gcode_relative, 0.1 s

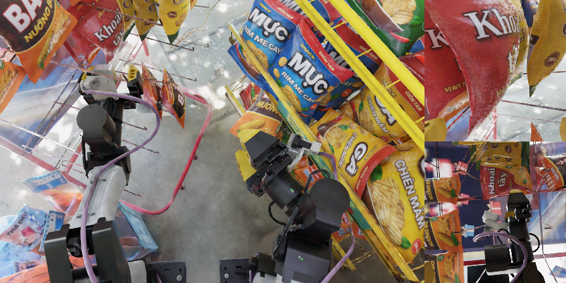R 249 -87 889, 79 61 -8, -7 -3 -100, 91. L 474 197 814, 100 0 1, 0 -100 0, 79. Camera 68 -12 1427, 34 -3 -94, -4 -100 2

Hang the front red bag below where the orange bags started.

T1 G91 G1 X0.0 Y0.0 Z0.0 A0.0 B0.0 C0.0 S91.8
T2 G91 G1 X9.9 Y-0.1 Z0.2 A0.0 B0.0 C0.0 S78.1
